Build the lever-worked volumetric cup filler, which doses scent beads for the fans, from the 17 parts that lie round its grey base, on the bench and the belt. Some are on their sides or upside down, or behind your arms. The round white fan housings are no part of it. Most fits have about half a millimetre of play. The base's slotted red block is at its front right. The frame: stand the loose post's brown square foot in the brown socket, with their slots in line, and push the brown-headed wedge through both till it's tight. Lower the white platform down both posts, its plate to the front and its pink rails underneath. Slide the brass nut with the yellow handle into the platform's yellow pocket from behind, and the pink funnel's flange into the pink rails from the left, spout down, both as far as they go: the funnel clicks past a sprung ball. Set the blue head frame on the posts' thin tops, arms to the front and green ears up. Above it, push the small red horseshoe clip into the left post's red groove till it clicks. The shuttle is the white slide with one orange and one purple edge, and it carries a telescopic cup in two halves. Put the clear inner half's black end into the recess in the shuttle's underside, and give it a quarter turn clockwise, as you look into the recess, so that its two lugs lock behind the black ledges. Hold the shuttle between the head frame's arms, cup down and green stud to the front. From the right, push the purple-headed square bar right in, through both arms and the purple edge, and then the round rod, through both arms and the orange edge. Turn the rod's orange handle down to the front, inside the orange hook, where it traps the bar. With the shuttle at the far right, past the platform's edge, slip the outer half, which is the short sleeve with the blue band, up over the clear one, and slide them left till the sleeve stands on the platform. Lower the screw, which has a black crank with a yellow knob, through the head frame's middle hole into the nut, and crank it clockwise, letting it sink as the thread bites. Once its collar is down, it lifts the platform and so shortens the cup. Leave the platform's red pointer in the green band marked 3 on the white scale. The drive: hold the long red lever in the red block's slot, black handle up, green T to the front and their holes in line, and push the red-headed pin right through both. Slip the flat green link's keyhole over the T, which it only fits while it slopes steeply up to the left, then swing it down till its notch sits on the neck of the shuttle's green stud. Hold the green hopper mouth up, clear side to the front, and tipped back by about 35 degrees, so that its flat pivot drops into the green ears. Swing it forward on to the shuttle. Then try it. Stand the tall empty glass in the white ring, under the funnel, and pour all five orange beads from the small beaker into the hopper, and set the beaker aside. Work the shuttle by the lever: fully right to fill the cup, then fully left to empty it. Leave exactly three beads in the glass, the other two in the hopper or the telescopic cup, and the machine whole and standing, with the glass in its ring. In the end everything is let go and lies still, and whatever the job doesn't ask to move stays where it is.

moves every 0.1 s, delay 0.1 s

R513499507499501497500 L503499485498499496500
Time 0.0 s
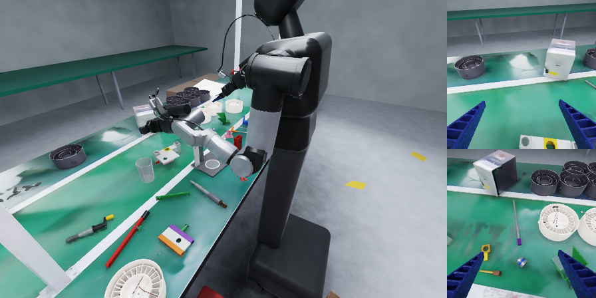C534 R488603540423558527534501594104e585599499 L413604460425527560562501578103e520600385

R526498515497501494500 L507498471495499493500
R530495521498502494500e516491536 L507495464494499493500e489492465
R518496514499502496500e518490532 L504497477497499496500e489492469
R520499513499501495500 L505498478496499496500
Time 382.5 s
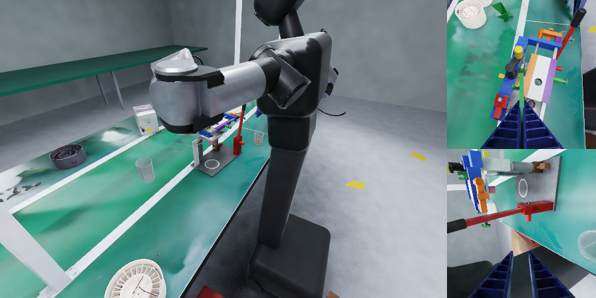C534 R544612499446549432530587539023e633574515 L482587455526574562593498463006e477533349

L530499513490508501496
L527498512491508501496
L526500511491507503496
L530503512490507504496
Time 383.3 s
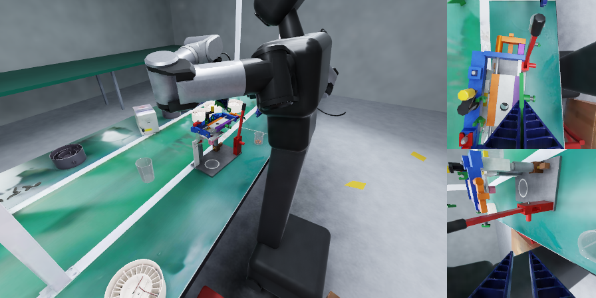C534 R544612499446549432530587539023e633574515 L506588463529590533584492447006e464534383

L525509508491505507496
L528512509491505508496
L525510508492505507496e509474546
L521512508493504507496e514469543
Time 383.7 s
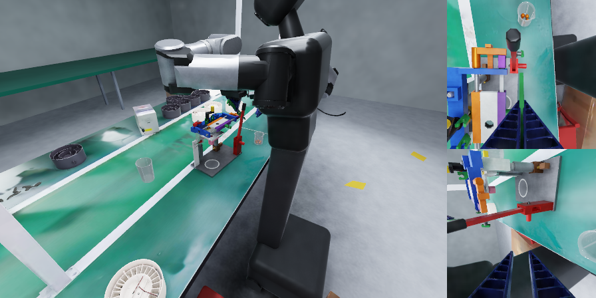C534 R544612499446549432530587539023e633574515 L519593466522596517580492441006e466528407

L517514509494502509496
L517513507495503508496
L509507504497502504496e513482521
L505506505498501503496e513478516
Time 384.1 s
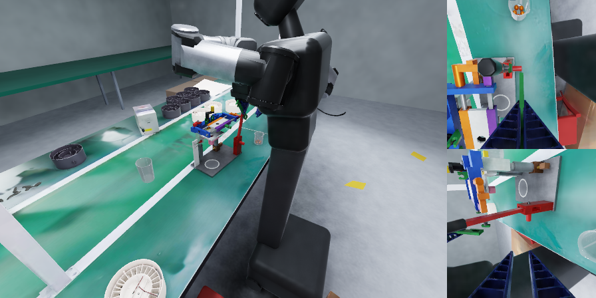C534 R544612499446549432530587539023e633574515 L526598469513599509579495439006e472520422

L503508508498500505496
L506508507497501504496
L504506506498501504496e514488516
L502504504e511486509
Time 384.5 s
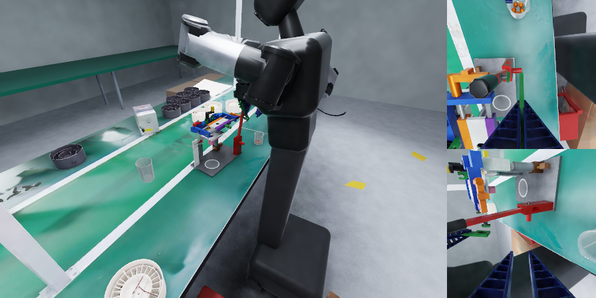C534 R544612499446549432530587539023e633574515 L528600471508600506578497438006e476516428

L500503504
L499503505499500501496
L499503506499500502496
L499503505
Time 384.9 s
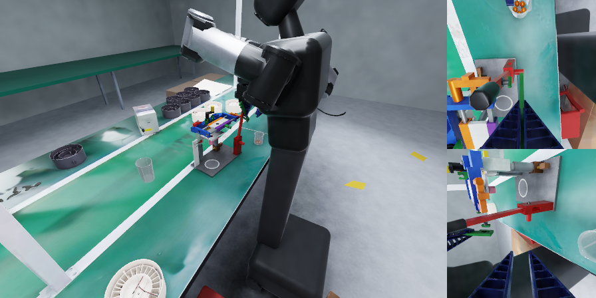C534 R544612499446549432530587539023e633574515 L528602473505600504578499437006e479513431

L499503505499500502496
L498502504e506496505
L499501503
hold
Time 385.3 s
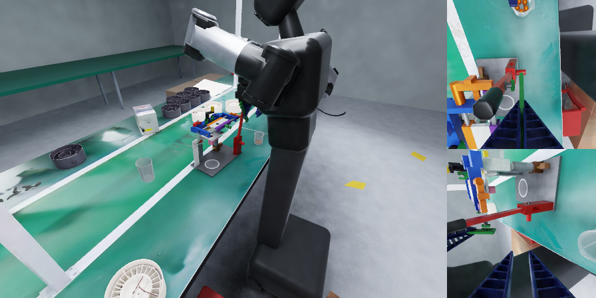C534 R544612499446549432530587539023e633574515 L527603474503600503578500437006e481512433

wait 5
L498499500500499500496
L497498501500498500496
L497498501
hold
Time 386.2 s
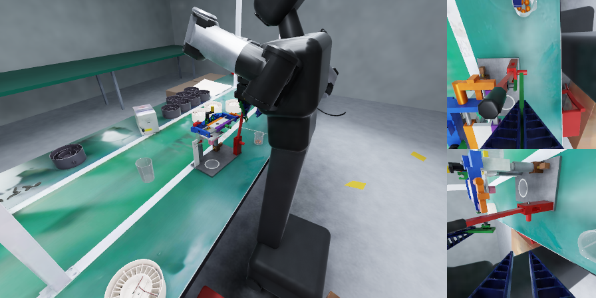C534 R544612499446549432530587539023e633574515 L527602474503600504579500438006e481512433

hold
hold
L498500501
L497500502
L497500502
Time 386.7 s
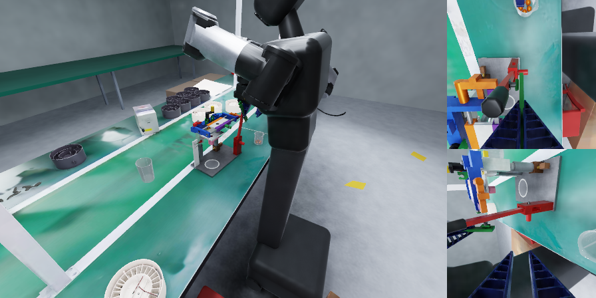C534 R544612499446549432530587539023e633574515 L526602475503600504579500439006e481512432

L497500501
L496501502
L496501503
L496501503
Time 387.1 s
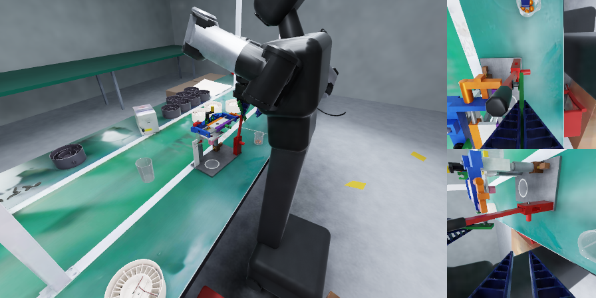C534 R544612499446549432530587539023e633574515 L525602476503600504579500439006e481512432

L496501502
L497501501
L497501502
L498501501
